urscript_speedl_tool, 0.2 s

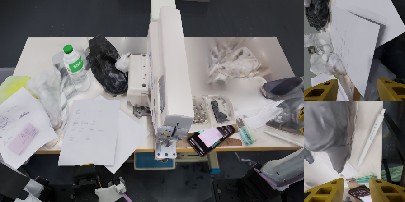R 495 602 286, -21 96 16, -14 13 -98, 30. L -165 642 141, -11 51 85, 13 86 -50, 45. Camera 706, 2 85 52, 100 -2 0

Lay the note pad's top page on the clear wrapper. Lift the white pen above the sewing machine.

speedl(in_tool([0.043, 0.018, 0.028, -0.04, -0.10, 0.40]), a=5) # right
rq_move(175) # right
speedl(in_tool([-0.002, 0.002, 0.000, 0.01, 0.01, 0.00]), a=5) # left
rq_move(135) # left
